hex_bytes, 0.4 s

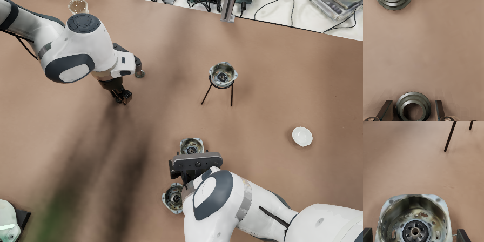R 37 725 196, -4 66 75, 100 0 6, 87. L -222 747 410, 0 100 0, 79 0 -61, 49. Camera 757, 0 92 39, 100 0 0

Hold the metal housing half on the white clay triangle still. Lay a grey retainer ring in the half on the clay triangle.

8008008008067FD8064628047FA7A380480A7FFFFF
